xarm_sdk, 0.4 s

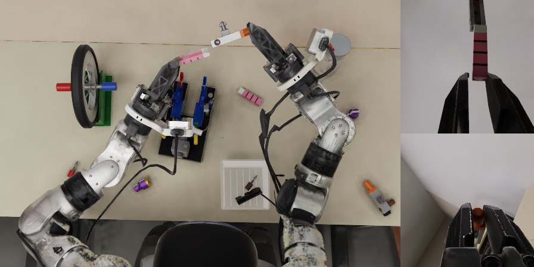R 415 -59 279, 63 71 31, 49 -5 -87, 12. L 365 62 249, 77 -49 41, 45 -3 -89, 12. Camera 72 8 938, 25 1 -97, 5 -100 0
right.set_servo_cartesian([415.3, -58.9, 279.4, -70.2, -22.0, -49.5])
right.set_gripper_position(122)
left.set_servo_cartesian([364.6, 62.4, 248.8, -65.5, 11.1, -117.2])
left.set_gripper_position(127)

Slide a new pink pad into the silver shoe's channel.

right.set_servo_cartesian([415.3, -58.8, 279.5, -70.2, -22.1, -49.5])
right.set_gripper_position(0)
left.set_servo_cartesian([370.9, 58.7, 248.5, -61.1, 9.4, -116.5])
left.set_gripper_position(0)
